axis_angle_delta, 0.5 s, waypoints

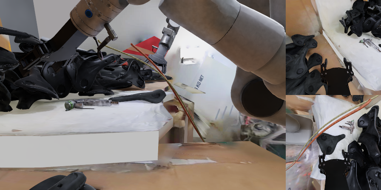R 366 -315 123, 27 59 -76, 91 9 40, 71. L 465 327 182, 79 -21 -58, -25 -97 1, 71. Camera 158 764 219, 22 -96 -19, -97 -23 0

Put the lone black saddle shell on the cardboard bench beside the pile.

right position: 3.3 4.7 -1.1; rotation: -0.37 -0.29 0.88 32.5
